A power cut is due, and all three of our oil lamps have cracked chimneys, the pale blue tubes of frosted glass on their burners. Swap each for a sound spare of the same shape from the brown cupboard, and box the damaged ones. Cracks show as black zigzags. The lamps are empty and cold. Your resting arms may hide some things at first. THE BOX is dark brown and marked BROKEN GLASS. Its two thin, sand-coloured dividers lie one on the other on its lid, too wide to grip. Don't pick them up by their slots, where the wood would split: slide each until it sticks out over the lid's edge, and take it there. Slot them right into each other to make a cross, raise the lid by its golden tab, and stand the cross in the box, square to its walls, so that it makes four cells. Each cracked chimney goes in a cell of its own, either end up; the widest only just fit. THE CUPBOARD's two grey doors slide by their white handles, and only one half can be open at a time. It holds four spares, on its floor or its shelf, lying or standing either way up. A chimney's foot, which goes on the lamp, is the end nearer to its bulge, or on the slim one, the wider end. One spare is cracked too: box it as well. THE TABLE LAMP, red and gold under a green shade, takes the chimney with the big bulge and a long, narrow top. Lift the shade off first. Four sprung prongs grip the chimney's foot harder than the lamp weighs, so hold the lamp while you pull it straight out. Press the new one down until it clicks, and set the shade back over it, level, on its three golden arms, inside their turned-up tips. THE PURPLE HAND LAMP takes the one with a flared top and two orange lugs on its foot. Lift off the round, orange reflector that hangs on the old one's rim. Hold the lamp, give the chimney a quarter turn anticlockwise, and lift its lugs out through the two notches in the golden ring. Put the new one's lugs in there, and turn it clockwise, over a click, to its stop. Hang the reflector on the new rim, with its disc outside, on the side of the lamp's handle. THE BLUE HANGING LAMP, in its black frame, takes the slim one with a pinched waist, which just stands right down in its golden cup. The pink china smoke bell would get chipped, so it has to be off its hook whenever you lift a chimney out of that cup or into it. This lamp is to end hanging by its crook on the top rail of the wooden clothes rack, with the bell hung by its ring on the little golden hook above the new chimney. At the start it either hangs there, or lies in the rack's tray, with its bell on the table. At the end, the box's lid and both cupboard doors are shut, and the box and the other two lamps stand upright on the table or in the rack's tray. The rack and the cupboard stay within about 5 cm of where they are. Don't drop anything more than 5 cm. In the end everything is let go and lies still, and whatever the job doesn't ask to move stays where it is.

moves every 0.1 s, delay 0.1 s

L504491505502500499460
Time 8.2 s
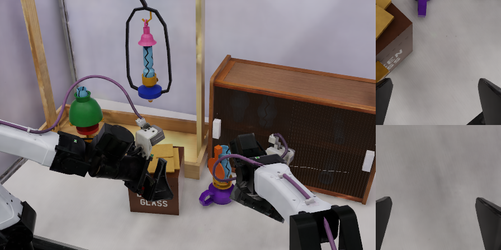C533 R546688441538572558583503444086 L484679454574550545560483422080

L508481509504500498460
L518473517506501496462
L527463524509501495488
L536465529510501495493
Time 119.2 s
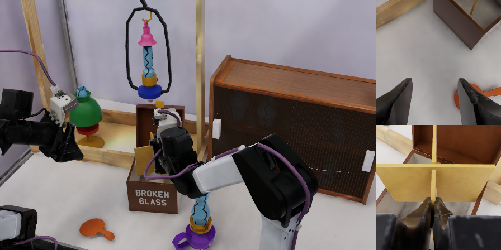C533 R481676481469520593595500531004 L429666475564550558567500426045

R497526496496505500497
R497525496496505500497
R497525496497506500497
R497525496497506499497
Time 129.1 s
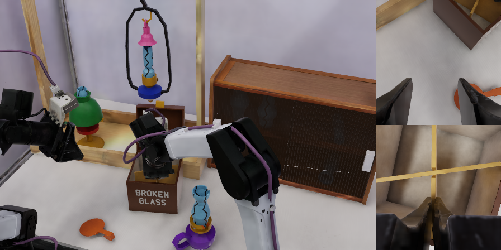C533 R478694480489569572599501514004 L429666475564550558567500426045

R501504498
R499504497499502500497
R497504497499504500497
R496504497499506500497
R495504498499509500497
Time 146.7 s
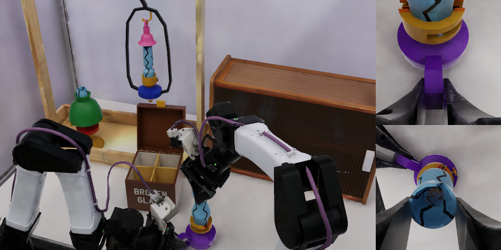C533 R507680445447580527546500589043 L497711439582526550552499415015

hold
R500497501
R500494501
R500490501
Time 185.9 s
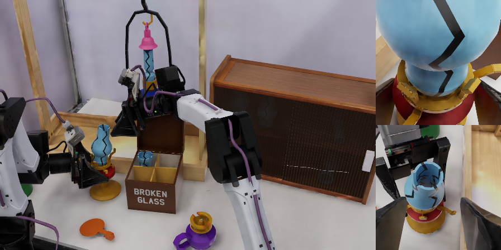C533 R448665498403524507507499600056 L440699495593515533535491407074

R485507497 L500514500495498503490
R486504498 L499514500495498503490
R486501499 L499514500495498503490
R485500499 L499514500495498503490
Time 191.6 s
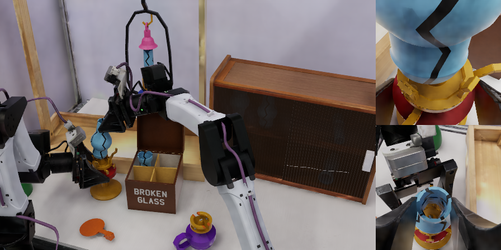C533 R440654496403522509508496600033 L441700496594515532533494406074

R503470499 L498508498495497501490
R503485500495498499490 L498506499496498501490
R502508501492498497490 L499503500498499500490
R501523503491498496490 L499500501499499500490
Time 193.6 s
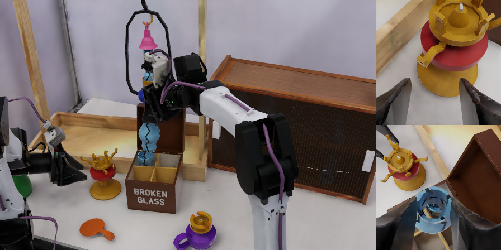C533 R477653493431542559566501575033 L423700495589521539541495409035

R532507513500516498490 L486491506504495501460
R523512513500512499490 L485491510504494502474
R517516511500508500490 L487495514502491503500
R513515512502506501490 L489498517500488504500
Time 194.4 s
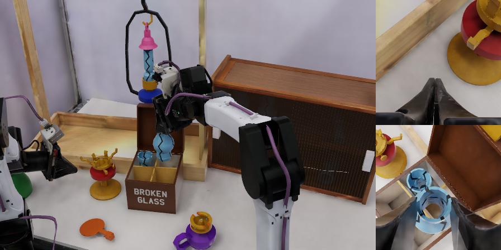C533 R481661494438546564572500569033 L418704503575534556561497421000

R509491511504503502490 L493506521497481505500
R510492510503503502490 L491506519497481504500
R509494509502503502490 L491507517497483503500
R505495505 L494508515497484503500
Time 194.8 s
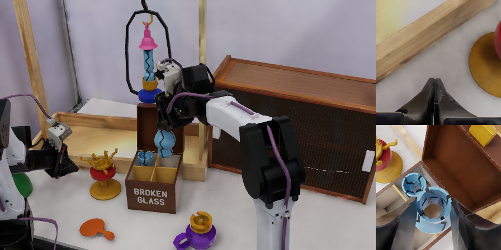C533 R484660496440544566574500567033 L416706508564540565572498431000

R501496502 L496506512498487502500
R498498500 L495504511499488501500
R498499499 L495502511500489501500
R499499499 L496502511500489501500
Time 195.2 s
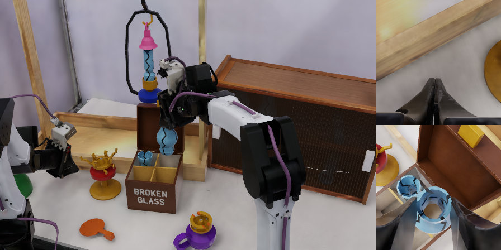C533 R484659497440543567575500567033 L415710511555546570579498439000

L498501511501490501500
L498499511502491501500
L498496509503493500500
L498494508503496499500
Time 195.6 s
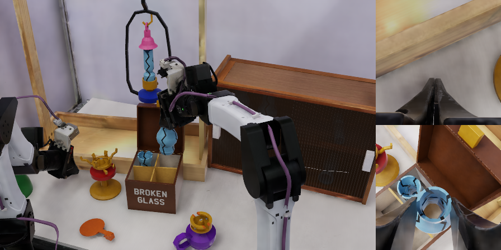C533 R484659497440543567575500567033 L414712512547550572584499446000

L499492507504497498500
L500492506504499498500
L501492506504499498500
L501491506504499498500
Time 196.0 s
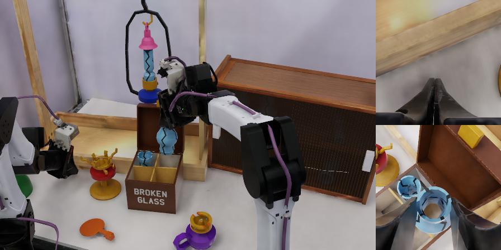C533 R484659497440543567575500567033 L414712512546550573585500447000

L501492505504500498500
L501494503503500498500
L501496502
L501498500
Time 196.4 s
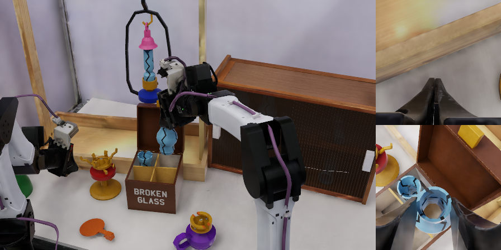C533 R484659497440543567575500567033 L414710514546547575585500448000

L501500498
L501501497
L501502497
L502502498
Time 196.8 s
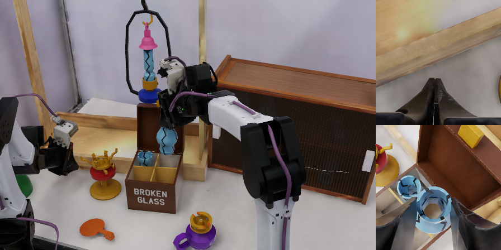C533 R484659497440543567575500567033 L414710514547546575585500447000

L501502498
L501502498
L500502498
L500502498
L500502498
L500501499
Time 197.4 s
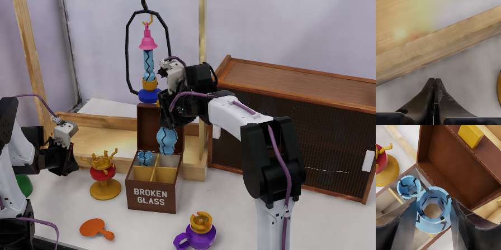C533 R484659497440543567575500567033 L414710514547546575585500447000

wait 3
R499502499501500499490
R498505499
R499508498
R499512498501500499490
R498512498
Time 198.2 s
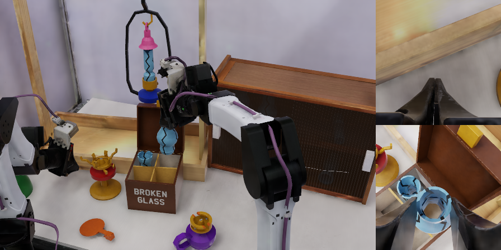C533 R485659496440543568575500566033 L414710514547546575585500447000

R498512499502499499490
R497510500503499499490
R497509500503499499490
R497509501503499499490
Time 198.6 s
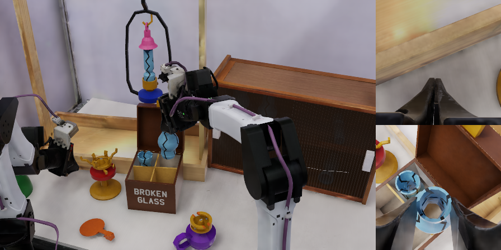C533 R485663496441543568575500566033 L414710514547546575585500447000

R496509501503499499490
R496509501503499499490
R496511500
R496511500
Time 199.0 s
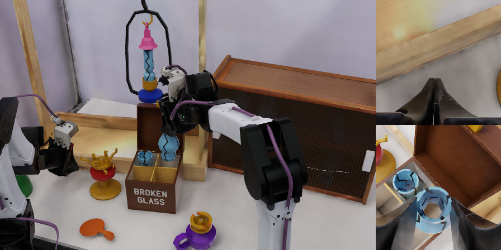C533 R485664496441543568576499566033 L414710514547546575585500447000

R495511500
R495511500
R495511501502498499490
R495512500
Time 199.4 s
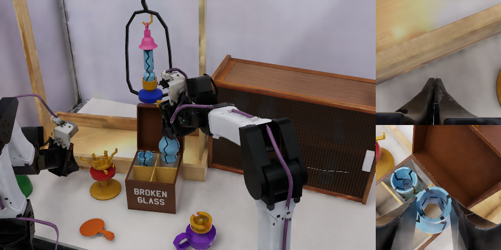C533 R486666496441543569576499565033 L414710513547547575585499447000

R495513500
R495516500
R495515500
R495516500
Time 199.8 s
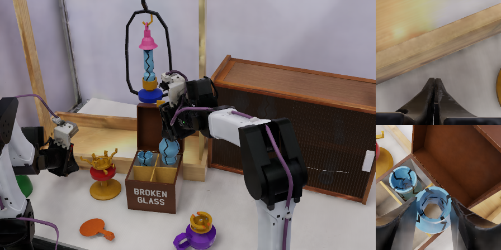C533 R486668496441542569576499565033 L414710513547547575585499447000

R495517501
R495517501
R495518500
R495519501
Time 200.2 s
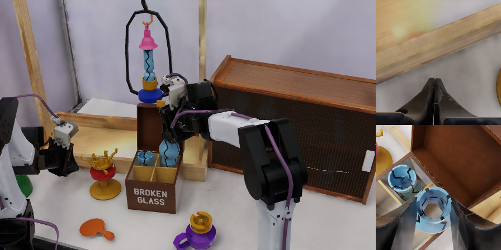C533 R486669496441542569576498565033 L414710513547547575585499447000

R495519501
R495521501
R495522501
R495522501
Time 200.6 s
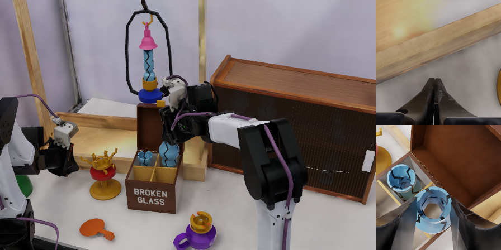C533 R486670496441541569576498565033 L414710513547547575585499447000

R495524501
R495525501
R495525501
R495527501
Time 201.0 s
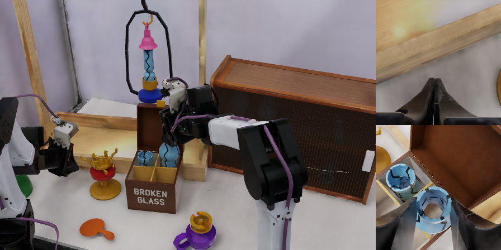C533 R486672496441540570576498565033 L414710513547547575585499447000

R495528501
R495528501
R495530501498498498490
R495532501498498498490
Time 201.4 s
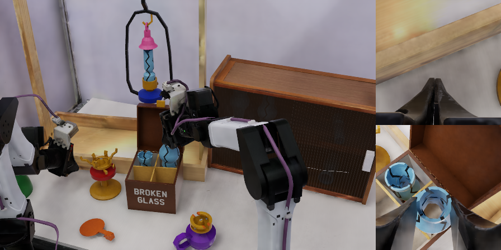C533 R486673496441540570576498565033 L414710513547547575585499447000

R495531502498498498490
R495533502498499498490
R495532502498499497490
R496531501498499498490
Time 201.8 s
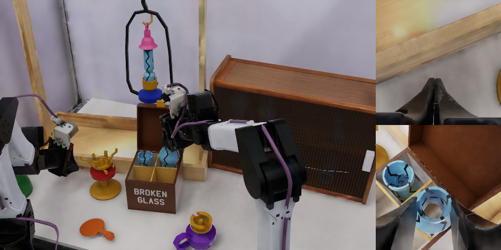C533 R486676496441539570576497565033 L414710513547547575585499447000

R495531501497498498490
R495532500497498498490
R495531501497498498490
R496532500497499497490
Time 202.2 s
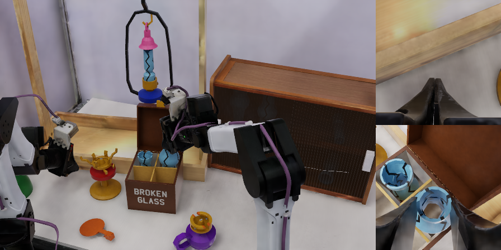C533 R485677496441539570576498565033 L414710513547547575585499447000

R496532500498499497490
R496531500498499498490
R496533500497498498490
R496534500497498497490
